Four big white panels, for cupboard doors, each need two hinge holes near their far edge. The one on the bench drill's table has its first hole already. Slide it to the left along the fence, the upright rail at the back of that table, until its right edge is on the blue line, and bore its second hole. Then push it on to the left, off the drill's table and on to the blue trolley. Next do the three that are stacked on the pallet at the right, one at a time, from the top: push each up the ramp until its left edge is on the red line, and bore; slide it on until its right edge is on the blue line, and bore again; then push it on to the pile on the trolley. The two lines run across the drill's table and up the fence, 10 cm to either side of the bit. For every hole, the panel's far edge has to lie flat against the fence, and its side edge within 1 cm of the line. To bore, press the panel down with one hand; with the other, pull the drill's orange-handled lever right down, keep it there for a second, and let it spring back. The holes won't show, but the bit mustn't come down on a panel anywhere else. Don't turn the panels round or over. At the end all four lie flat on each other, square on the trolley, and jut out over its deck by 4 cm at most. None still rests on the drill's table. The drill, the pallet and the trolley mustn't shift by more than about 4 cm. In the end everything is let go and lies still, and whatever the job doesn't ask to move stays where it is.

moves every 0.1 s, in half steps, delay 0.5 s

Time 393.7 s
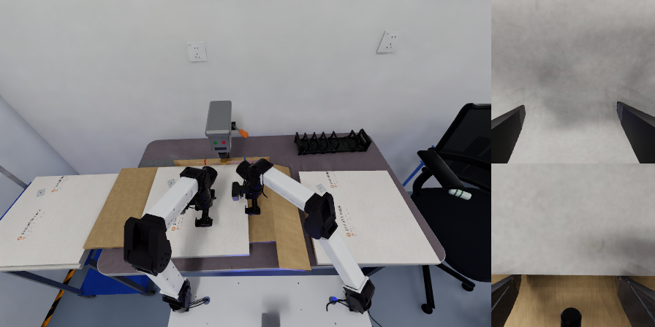C548 R495701367480598499497501600087 L454694351499600497496503600087

R500434521513518525490 L500522500
R500430521514518526490 L500520500
R499432523515518524494 L500520500
R498426526516518526489 L500522500
R502426524516520526490 L500522500
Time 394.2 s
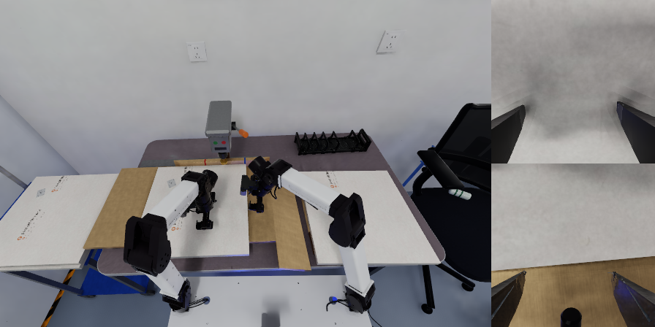C548 R496687366457590511508492599080 L454698351500600498496502600087

R502430521514518522495 L500520500
R502426524515518524490 L500520500
R504426525516520526490 L500520500
R505428527515520524494 L500520500
R503424528515520524489 L500520500
